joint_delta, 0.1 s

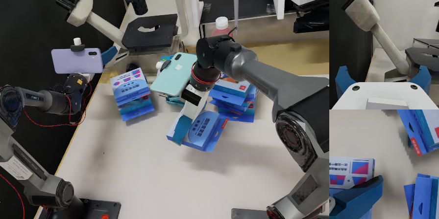R joints 35 82 -65 16 58 97, 231 -42 116, 14 38 -92, 94 -35 0, 114. L joints 3 94 -34 -1 -52 134, 508 305 186, 100 1 -7, 1 -100 6, 128. Camera -256 -188 761, 62 26 -74, 16 -97 -21

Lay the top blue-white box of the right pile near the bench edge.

R467577570601424215467
